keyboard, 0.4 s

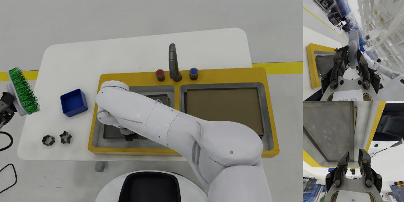R -195 764 247, -1 100 0, 0 0 -100, 28. L -472 489 272, 64 -16 75, 28 -86 -43, 22. Camera 867, -16 89 42, 99 17 0

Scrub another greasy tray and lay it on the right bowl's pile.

R> f1 x1 L> a3 s1 k6 e8 l8 x22
